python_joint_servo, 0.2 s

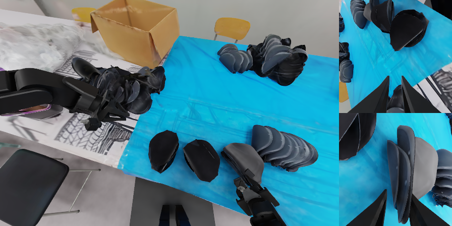R joints 12 55 90 -116 38 -70 71, 208 -267 60, 70 -17 -70, 38 -73 57, 32. L joints 69 -66 -92 116 -22 -37 30, 412 186 204, -6 -69 -72, -44 66 -61, 20. Torso joints 42. Base. Camera 216 25 569, 50 0 -87, 0 -100 0
right.servo_j([0.211, 0.961, 1.563, -2.029, 0.662, -1.230, 1.237])
right.gripper.move(0.032)
left.servo_j([1.198, -1.154, -1.611, 2.033, -0.376, -0.649, 0.527])
left.gripper.move(0.020)
torso.move(0.042)
base.move(0.000, 0.000, 0.000)

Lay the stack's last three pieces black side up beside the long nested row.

right.servo_j([0.259, 0.961, 1.551, -2.056, 0.744, -1.226, 1.284])
right.gripper.move(0.033)
left.gripper.move(0.021)
base.move(0.000, 0.000, -0.001)
